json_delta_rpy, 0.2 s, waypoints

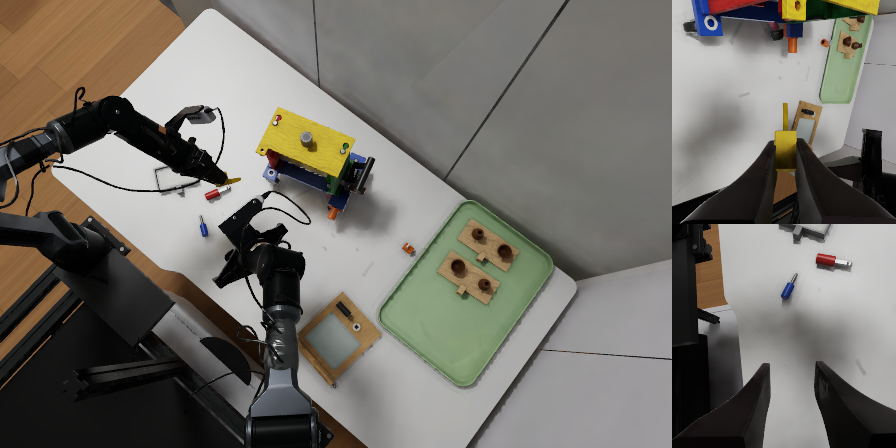R 209 15 197, -10 52 -85, 98 -11 -18, 32. L 288 135 239, 20 -69 -69, 20 -66 72, 14. Camera 204 -239 1191, 16 14 -98, 64 -77 0

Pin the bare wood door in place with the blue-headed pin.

{"right": {"position": {"x": 3.3, "y": 16.6, "z": -23.5}, "rotation": {"roll": -5.5, "pitch": -0.4, "yaw": -4.8}, "grip": 0.33}, "left": {"position": {"x": 10.8, "y": 10.4, "z": -3.9}, "rotation": {"roll": -1.4, "pitch": 8.9, "yaw": 8.3}, "grip": 0.00}}
